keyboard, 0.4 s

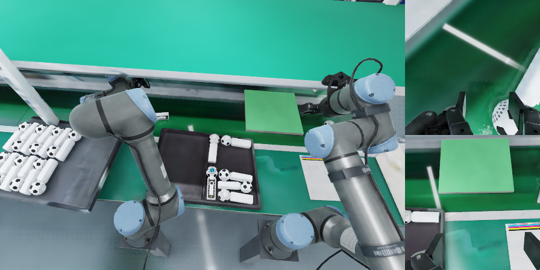R 438 621 534, 3 88 48, 100 1 -8, 87. L -330 954 879, 26 93 24, 67 1 -75, 50. Camera 1039, 2 82 57, 100 -2 0

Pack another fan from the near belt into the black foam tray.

L> a186 f9 s29 k5 q16 j4 x1
